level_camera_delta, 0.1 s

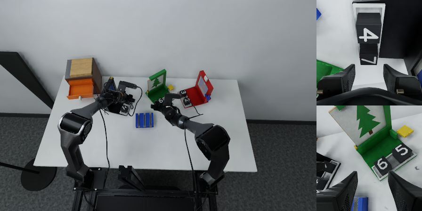R 22 900 496, -26 65 71, 95 31 7, 52. L -179 928 547, 16 87 47, -95 1 30, 49. Camera 1001, 1 88 47, 100 -1 0

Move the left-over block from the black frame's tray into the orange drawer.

R499498501500500501501 L500502502501501501501
